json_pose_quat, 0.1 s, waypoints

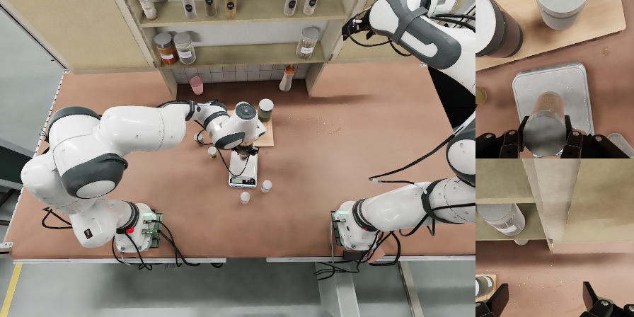R 627 -434 475, 36 1 -93, 3 -100 0, 84. L 286 2 138, 0 0 -100, -27 -96 0, 43. Camera -92 24 1048, 36 1 -93, -1 -100 -1
{"right": {"position": [0.627, -0.434, 0.475], "rotation": [0.003, -0.983, -0.015, -0.181], "gripper": 0.084}, "left": {"position": [0.286, 0.002, 0.138], "rotation": [0.000, 0.991, -0.136, -0.001], "gripper": 0.043}}

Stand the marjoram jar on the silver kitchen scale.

{"right": {"rotation": [0.002, -0.984, -0.015, -0.177], "gripper": 0.085}, "left": {"position": [0.285, 0.002, 0.124], "rotation": [-0.002, 0.991, -0.135, 0.000], "gripper": 0.022}}
